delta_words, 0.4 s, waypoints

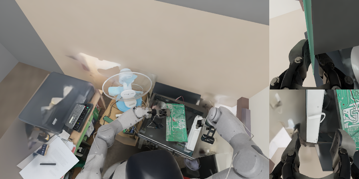R 474 1054 286, -1 100 1, -94 -1 33, 61. L 282 1126 414, 99 16 6, -17 96 21, 6. Camera 1293, 1 88 48, 100 -2 0

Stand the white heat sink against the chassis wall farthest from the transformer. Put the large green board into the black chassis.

R open 1 L down 2 near 1 tipaway 0 close 6
